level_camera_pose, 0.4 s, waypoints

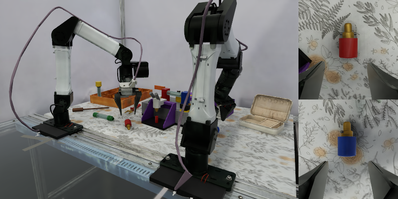R 267 279 758, -18 91 38, 90 0 44, 54. L -95 280 841, 8 91 -41, -98 0 -20, 58. Camera 350, 0 26 97, 100 1 0
R567570440482591538590500544054 L476570460508591459402500480058

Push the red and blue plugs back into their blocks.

L476570460508591459402500480055
